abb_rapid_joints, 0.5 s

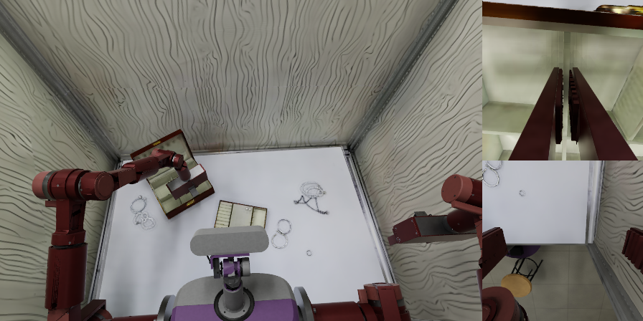R joints 133 108 -107 -109 15 -84 158, 183 -482 410, 2 1 -100, -1 -100 -1, 92. L joints 121 -94 -101 -75 14 -40 -52, 514 181 37, 1 0 -100, -54 84 0, 4. Camera 52 -20 1142, 48 -2 -87, -6 -100 -1
T_ROB_R: MoveAbsJ [132.7,107.8,-107.5,-109.5,15.0,-83.8,158.4], vmax, fine, tool0;
T_ROB_R: g_MoveTo 92.0;
T_ROB_L: MoveAbsJ [121.4,-93.8,-101.3,-75.2,13.9,-39.8,-51.8], vmax, fine, tool0;
T_ROB_L: g_MoveTo 3.6;

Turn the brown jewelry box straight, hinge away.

T_ROB_R: MoveAbsJ [132.4,107.8,-107.5,-109.1,15.0,-83.9,158.5], vmax, fine, tool0;
T_ROB_L: MoveAbsJ [119.6,-92.1,-103.4,-81.3,19.1,-36.5,-49.2], vmax, fine, tool0;
T_ROB_L: g_MoveTo 0.0;
